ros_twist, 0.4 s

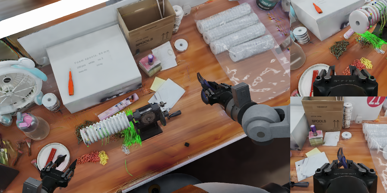R 377 -291 122, 74 0 -67, 0 -100 1, 23. L 333 248 67, 51 -48 -71, -69 -72 -1, 40. Camera 118 60 1018, 32 -14 -94, -40 -92 0

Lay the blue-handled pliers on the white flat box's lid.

right_twist: {linear: {x: 0.088, y: 0.110, z: 0.024}, angular: {x: 0.00, y: 0.01, z: 0.06}}
right_gripper: {position: 0.000}
left_twist: {linear: {x: -0.046, y: -0.135, z: -0.004}, angular: {x: 0.00, y: 0.00, z: -0.18}}
left_gripper: {position: 0.040}
